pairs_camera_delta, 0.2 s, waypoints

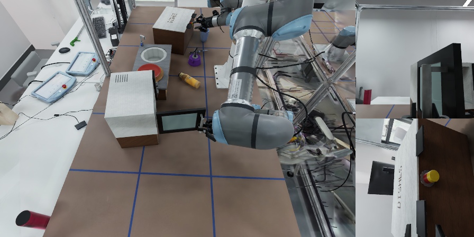R 140 -755 1478, -77 -16 61, 41 61 68, 40. L 115 45 940, -99 -14 -9, 7 -82 57, 24. Camera 1014, 0 -58 -82

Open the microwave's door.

R: position x=+0 y=+0 z=+0 grip=-1 | L: position x=-5 y=+37 z=-30 rotation rx=+0.7 ry=+0.5 rz=+9.1 grip=+1
